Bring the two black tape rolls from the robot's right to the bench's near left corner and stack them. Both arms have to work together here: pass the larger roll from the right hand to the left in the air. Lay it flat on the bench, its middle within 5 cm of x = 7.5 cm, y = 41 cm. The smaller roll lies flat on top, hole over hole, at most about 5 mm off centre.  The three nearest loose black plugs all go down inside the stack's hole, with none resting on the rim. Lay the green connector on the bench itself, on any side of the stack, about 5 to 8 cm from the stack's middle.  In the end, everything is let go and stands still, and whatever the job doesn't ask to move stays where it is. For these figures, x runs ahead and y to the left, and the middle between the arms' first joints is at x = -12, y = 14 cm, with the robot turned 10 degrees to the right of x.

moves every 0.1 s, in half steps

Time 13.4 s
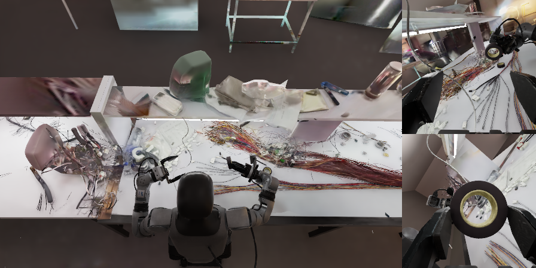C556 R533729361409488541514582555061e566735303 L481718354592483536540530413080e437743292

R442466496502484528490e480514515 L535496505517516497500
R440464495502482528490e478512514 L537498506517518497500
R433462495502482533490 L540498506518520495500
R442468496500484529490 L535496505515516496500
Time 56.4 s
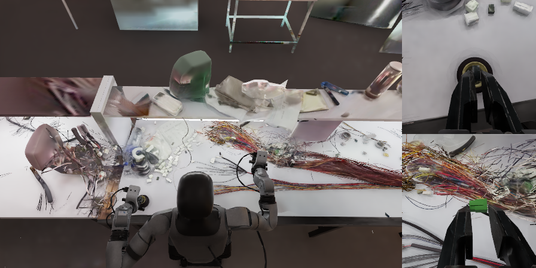C556 R575747379513550586599502484020e571731296 L428757327512579560598499482009e430712258

R509492497
R510490500
R510492500
R506496499
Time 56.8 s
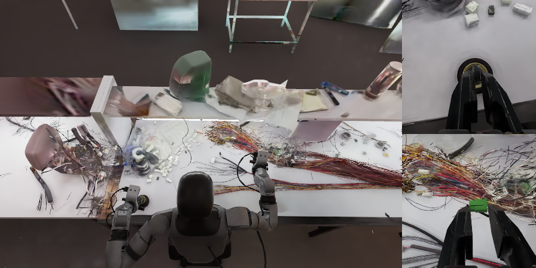C556 R576746378514549586599502483020e571731296 L428757328512579560598499482009e430711258

R503498499
hold
hold
hold
L500514500
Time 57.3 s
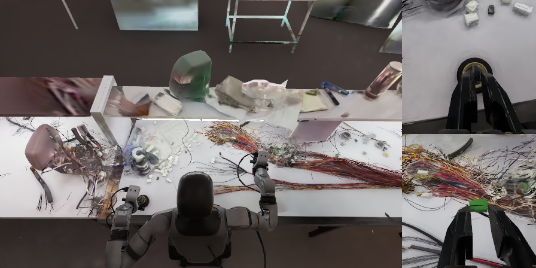C556 R576746378514549586598503483020e571731296 L428757328512579560598498482009e430711257

L499526497
L498526499
L498520499
R480496498503488499490 L499510502502502501514
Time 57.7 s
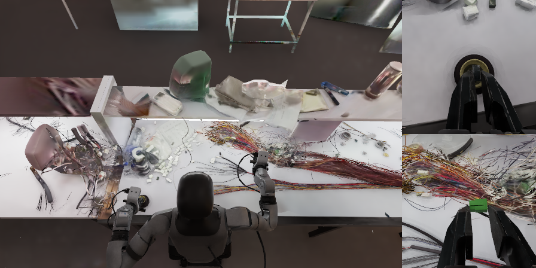C556 R576746378513549586599503483020e571731296 L429761327513579560598497482010e430713257

R456494496506478499490 L497504501502502501513
R431490494507466497490 L503484509502500501510
R417488494507460497490 L509468516
R436492494505468496490 L511466515
